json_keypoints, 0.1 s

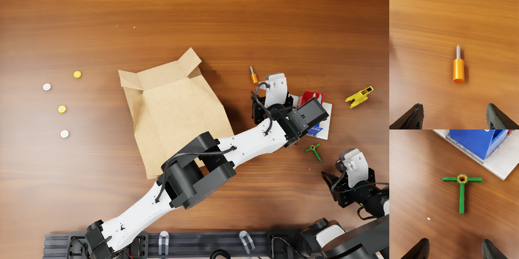R 178 -329 43, 61 32 -72, 45 -89 -2, 45. L 399 -160 52, 82 17 -55, 20 -98 -1, 53. Camera 29 37 896, 30 -1 -95, -1 -100 0
{"right": {"points": [105.0, -368.0, 130.2, 163.7, -300.5, 43.9, 192.6, -358.2, 42.6]}, "left": {"points": [301.1, -180.4, 117.3, 406.6, -195.4, 51.2, 392.1, -123.7, 52.1]}}

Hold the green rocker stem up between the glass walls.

{"right": {"points": [109.7, -372.2, 134.2, 171.2, -305.1, 49.4, 199.8, -363.9, 48.9]}, "left": {"points": [320.7, -188.8, 98.2, 430.2, -198.9, 38.1, 412.7, -128.7, 38.0]}}
